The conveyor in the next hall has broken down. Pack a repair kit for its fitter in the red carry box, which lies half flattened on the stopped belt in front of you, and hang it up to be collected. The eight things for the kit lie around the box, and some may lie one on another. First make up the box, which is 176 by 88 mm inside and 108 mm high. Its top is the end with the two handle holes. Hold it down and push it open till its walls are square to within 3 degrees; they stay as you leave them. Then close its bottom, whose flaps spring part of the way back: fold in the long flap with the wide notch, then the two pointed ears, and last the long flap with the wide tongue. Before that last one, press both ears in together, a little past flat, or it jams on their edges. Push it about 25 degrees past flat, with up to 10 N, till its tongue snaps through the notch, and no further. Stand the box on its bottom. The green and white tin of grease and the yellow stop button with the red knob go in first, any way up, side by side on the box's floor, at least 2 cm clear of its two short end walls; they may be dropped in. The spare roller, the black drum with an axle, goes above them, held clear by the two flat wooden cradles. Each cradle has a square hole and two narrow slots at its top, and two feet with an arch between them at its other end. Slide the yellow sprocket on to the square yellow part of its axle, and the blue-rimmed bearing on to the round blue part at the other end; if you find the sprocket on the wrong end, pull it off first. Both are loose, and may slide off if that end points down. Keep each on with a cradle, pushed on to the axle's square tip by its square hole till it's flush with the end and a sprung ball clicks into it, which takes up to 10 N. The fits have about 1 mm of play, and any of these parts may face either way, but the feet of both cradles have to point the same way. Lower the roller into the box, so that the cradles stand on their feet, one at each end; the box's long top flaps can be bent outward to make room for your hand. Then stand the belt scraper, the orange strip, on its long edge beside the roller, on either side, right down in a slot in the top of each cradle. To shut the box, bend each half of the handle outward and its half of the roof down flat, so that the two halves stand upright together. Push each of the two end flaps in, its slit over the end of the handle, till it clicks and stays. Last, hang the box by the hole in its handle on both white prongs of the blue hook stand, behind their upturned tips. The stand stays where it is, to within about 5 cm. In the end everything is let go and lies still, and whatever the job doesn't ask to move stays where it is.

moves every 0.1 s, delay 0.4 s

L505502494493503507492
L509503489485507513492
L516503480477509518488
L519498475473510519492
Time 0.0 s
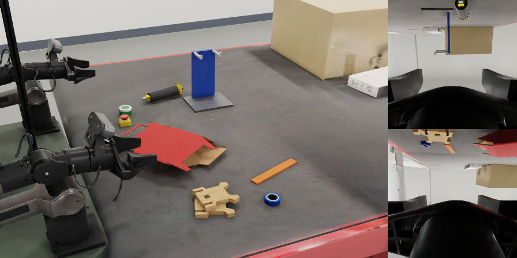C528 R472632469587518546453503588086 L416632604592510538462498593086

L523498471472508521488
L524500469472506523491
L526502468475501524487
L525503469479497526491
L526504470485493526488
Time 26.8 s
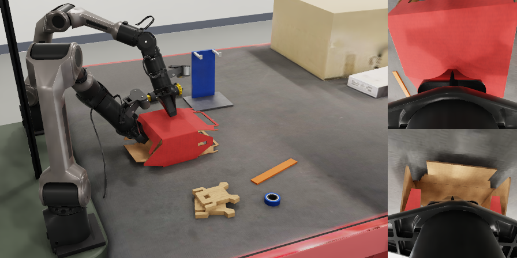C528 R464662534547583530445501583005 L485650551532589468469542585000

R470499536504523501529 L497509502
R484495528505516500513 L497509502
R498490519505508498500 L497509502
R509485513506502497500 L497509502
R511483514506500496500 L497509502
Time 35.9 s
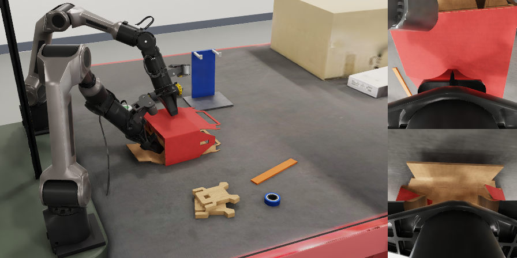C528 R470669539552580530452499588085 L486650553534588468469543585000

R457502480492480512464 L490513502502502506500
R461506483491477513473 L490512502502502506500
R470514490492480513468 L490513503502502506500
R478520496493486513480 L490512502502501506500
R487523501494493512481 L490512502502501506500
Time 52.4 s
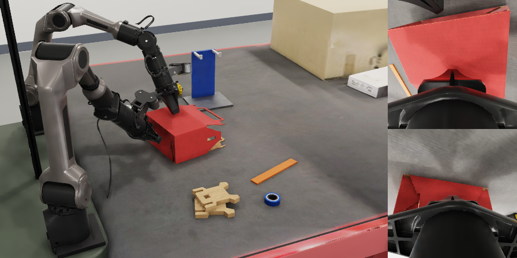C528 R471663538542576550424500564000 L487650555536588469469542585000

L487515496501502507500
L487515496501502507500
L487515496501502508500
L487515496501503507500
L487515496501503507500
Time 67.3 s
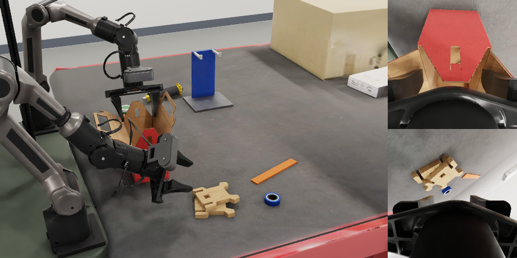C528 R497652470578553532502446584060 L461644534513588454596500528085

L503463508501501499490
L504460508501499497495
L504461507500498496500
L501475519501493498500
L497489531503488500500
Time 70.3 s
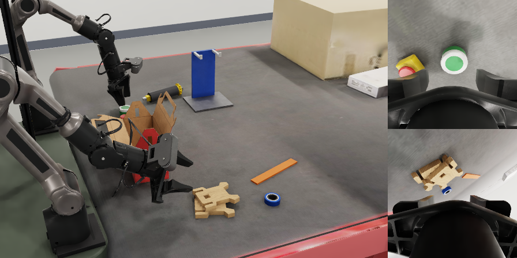C528 R497652470578553532503446584060 L441662605524597496513500599069

L501519500
L501523500
L501521499
L501514499
L501509499
L501504499
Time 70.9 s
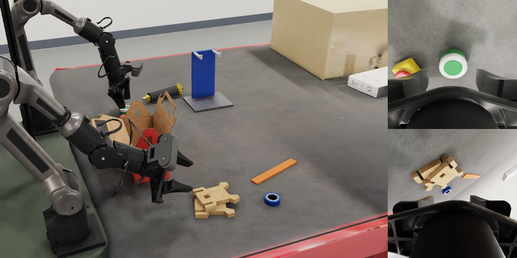C528 R497652470578553532503446584060 L441665605523597497513500599069

L501501498
L501500498
hold
hold
hold
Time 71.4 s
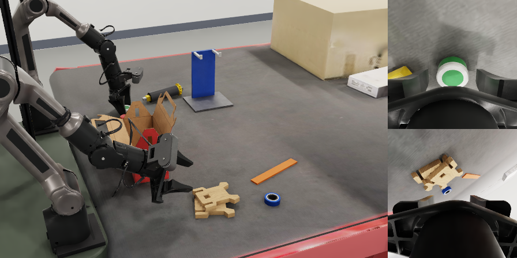C528 R497652470578553532503446584060 L441671606523597497513500599069

hold
hold
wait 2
L500500500500500500463
L500499500500500500463
L500500500500500500478
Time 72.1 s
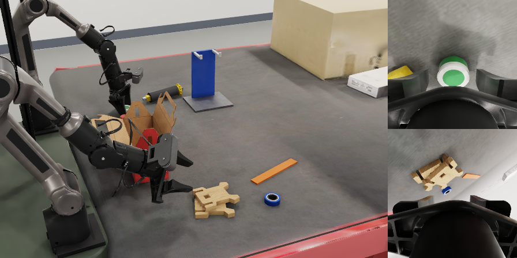C528 R497652470578553532503446584060 L441671605523597497513500599069

L500500500500500500488
L500500500500500500489
L500500500500500500489
L500488500
L500477500
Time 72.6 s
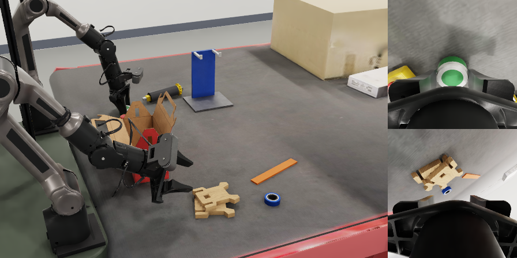C528 R497652470578553532503446584060 L441671605523597497513500599044

L504467492500503498490
L510462485500507496490
L517458469500515494490
L522454456500521493490
L523450446499526491490
L523447440499528489490
L521445437499530488490
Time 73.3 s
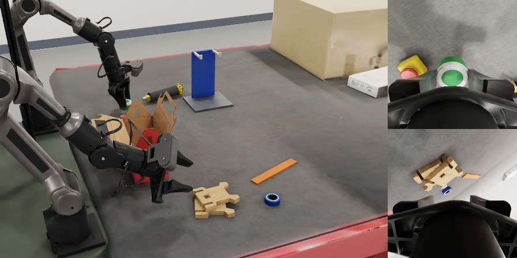C528 R497652470578553532503446584060 L443662602525597495518501598044

L519445435499530488490
L518446433499531488490
L517448431498532488490
L517453428498532488490
L517460425498533489490
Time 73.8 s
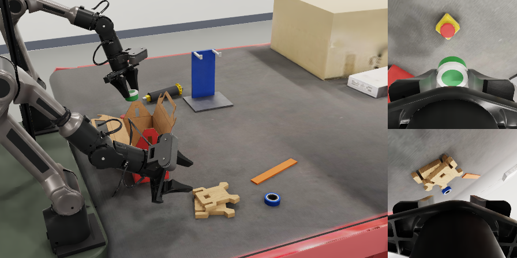C528 R497652470578553532503446584060 L451644581532593484552497585044

L517472422498532491490
L517481420498531492490
L514494429498525494490
L511502438497520495490
L507514460497512496490
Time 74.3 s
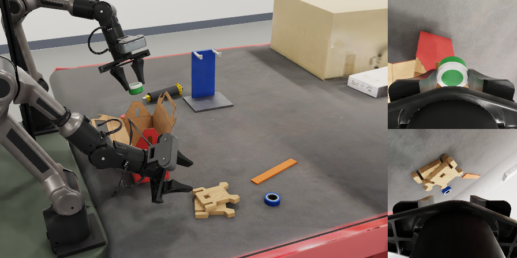C528 R497652470578553532503446584060 L458628553534588467584488554044

L507521477496505495490
L505511488496501495490
L504500494496499496490
L504490494496499496490
L503487494496499496490
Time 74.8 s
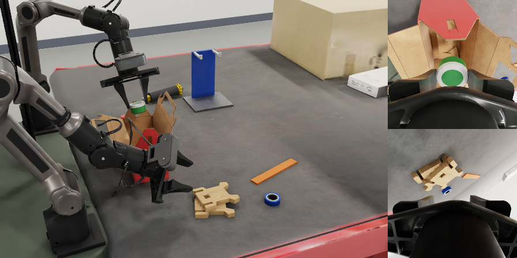C528 R497652470578553532503446584060 L461634530524588459596486525044

L503487495497499497490
L502487495497500497490
L502488496497500497490
L502488497497500497490
L502490498498500497490
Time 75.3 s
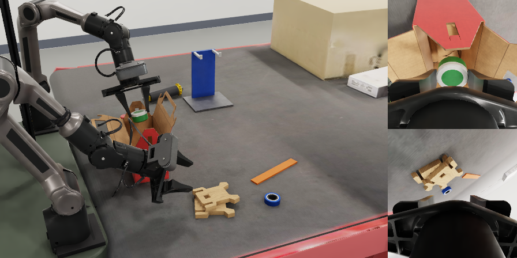C528 R497652470578553532503446584060 L462639529524587458596485525044

L502494499
L502497499
hold
hold
hold
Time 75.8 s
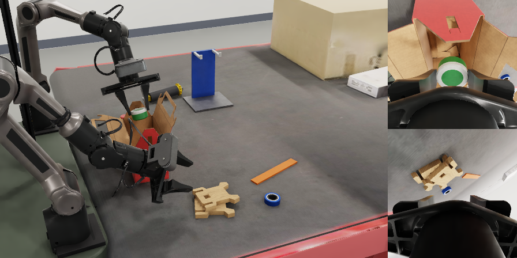C528 R497652470578553532503446584060 L462636528526586456595484525044

hold
L501513500504499502490
L503526500508498503490
L503536500511497504490
L504540502513497505490
L503537503512498506490
L502533504511498506490
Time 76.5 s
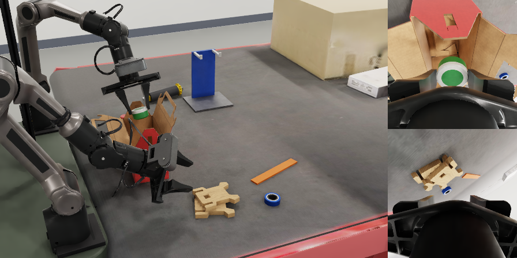C528 R497652470578553532503446584060 L463636528527585456595483525044

L501526505509498509490
L499521505508499512490
L496518506507500515490
L494517506506500516490
L493513508505500512490
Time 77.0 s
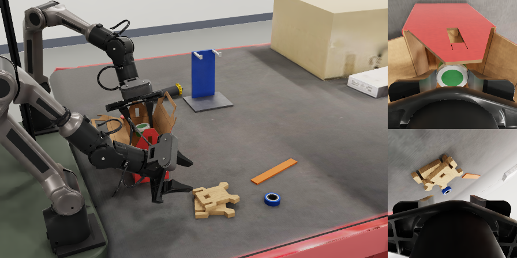C528 R497652470578553532503446584060 L464649527522592469596486526044

L493510509504499509490
L491509509504499506490
L491507508504499506490
L491507508503499505490
L491506508503500505490
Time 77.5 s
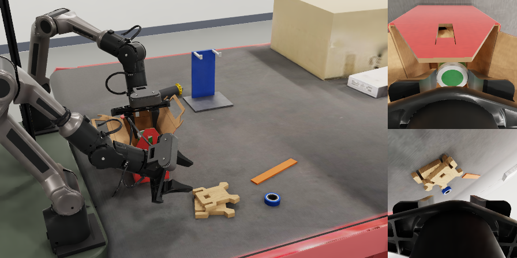C528 R497652470578553532503446584060 L465654526511596473597496525044

L493505507503500504490
L495505506503500503490
L498504505
L499502503
L500501502
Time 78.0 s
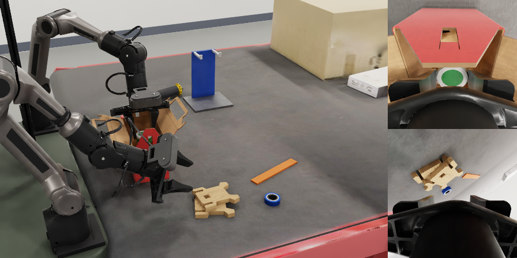C528 R497652470578553532503446584060 L464654526508596474597499526044

hold
hold
hold
hold
L500500500500500500514
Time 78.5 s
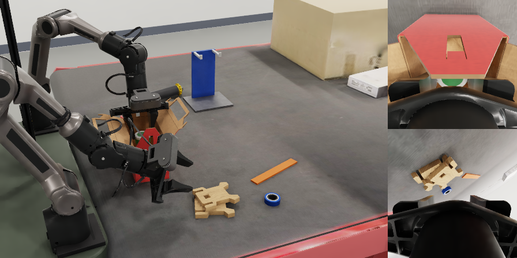C528 R497652470578553532503446584060 L463655528506597476597500526044

L500500500500500500510
L500500500500500500506
hold
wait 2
L501490500495501499500
L502480501490501497500
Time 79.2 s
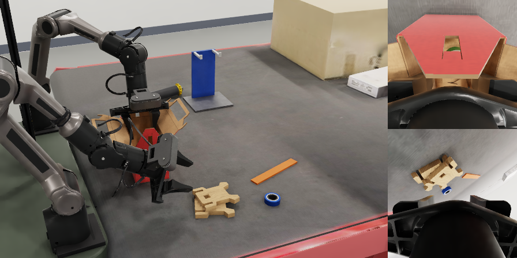C528 R497652470578553532503446584060 L463655528506597476597500526054

L501470500486501496500
L501464497484501494500
L501461495488501495500
L501461494493501497500
L500461494495500497500
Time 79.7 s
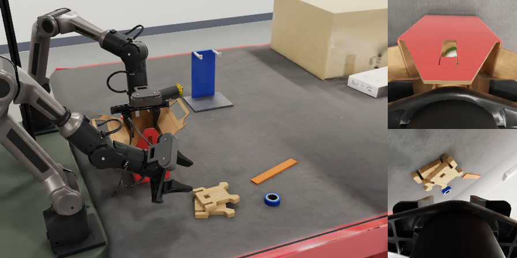C528 R497652470578553532503446584060 L464653529506596472597501526054

L500458494496499496500
L497460507496492495500
L495463520495486495500
L490474540496476496500
L486485555496468498500
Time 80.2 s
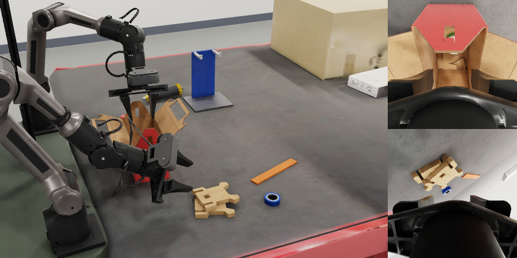C528 R497652470578553532503446584060 L463641529509592462597501525054

L486501564497463498500
L487511566497461498500
L488523565498462499500
L489531564499463500500
L488537561500465501500
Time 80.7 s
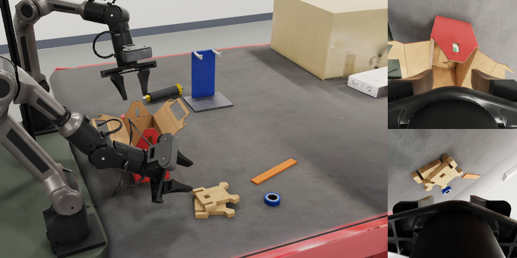C528 R497652470578553532503446584060 L458630543521591464587499550054

L487541559501466501500
L487543552501470501500
L488543546501474500500
L495541532502483499500
L501539520502490499500
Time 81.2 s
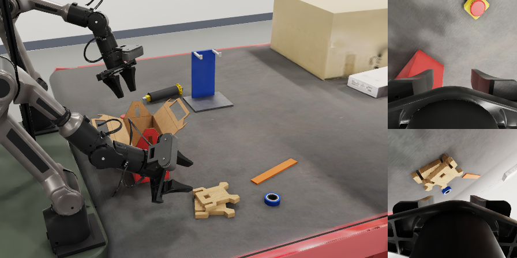C528 R497652470578553532503446584060 L449639568532592478554501584054

L506526510502496498500
L507516506
L508508503
L508506502
L507506502
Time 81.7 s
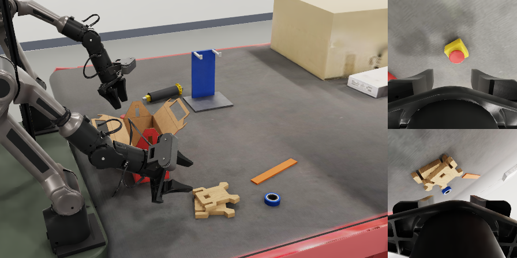C528 R497652470578553532502446584060 L442657584535593490524501597054

L507506502
L506504501
L504502501
L502500500
hold
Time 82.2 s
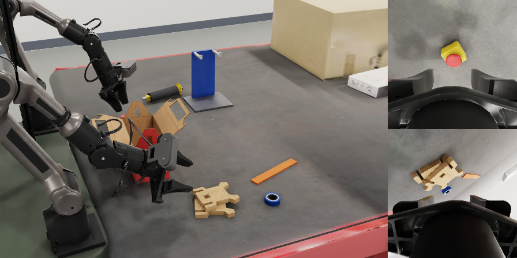C528 R497652470578553532502446584060 L442659585536593491523500597054

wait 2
L501509500
L501519500
L500523500
L499522499
L499515499
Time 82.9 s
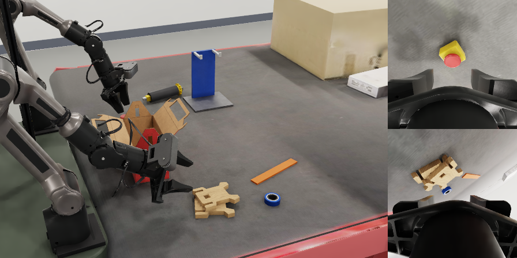C528 R497652470578553532502446584060 L443660585536593492523500597054

L498511499
L498506499
L497504499
L497503499
L497502499
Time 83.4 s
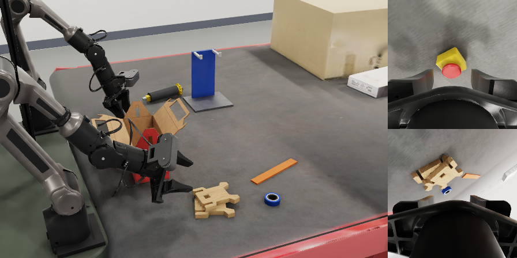C528 R497652470578553532502446584060 L444667585537593492523500597054

L497502499
L497502499
L497502500
hold
hold
hold
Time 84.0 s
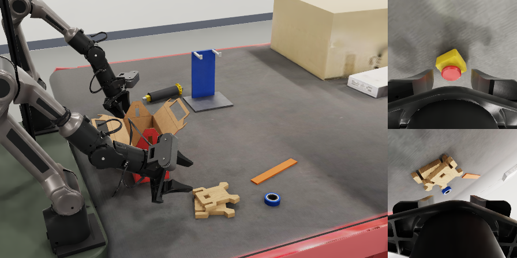C528 R497652470578553532502446584060 L444668585537593492522500597054

hold
L500499500499500500461
L500499500499500500461
L500500499500500500475
L500500500500499500489
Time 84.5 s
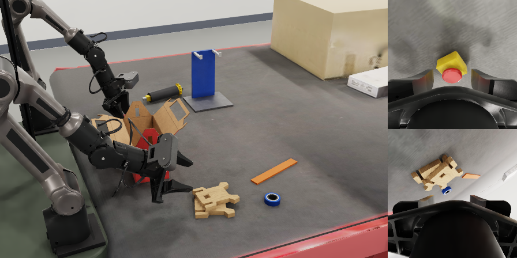C528 R497652470578553532502446584060 L443668585536593492523500597054

L500500500500499500489
L500500501500500500489
L500488501
L500476500
L505464496500502499490
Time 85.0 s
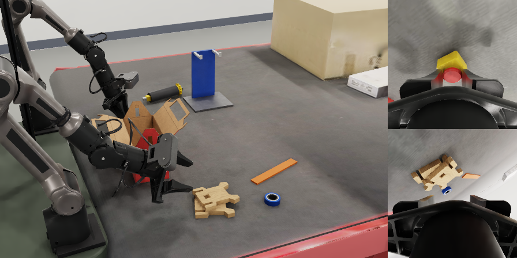C528 R497652470578553532502446584060 L443668585536593491523501597027

L512457493500504497490
L523451482500509495490
L532446472500514493490
L537443461499519491490
L538442455499522490490
